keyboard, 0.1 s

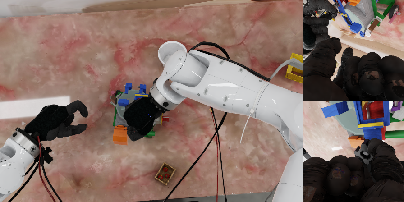R -42 1017 301, -1 100 0, 84 1 54, 22, tips 14 -128 197, 9 -164 196, 8 -122 129, 21 -120 123, 32 -118 111. L -176 947 295, 96 28 1, -4 9 100, 17, tips -4 127 186, -6 160 188, -1 122 126, 9 123 120, 18 125 100. Camera 1214, 0 94 35, 100 0 0

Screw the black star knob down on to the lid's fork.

R> a1 f1 e4 x9 L> z3
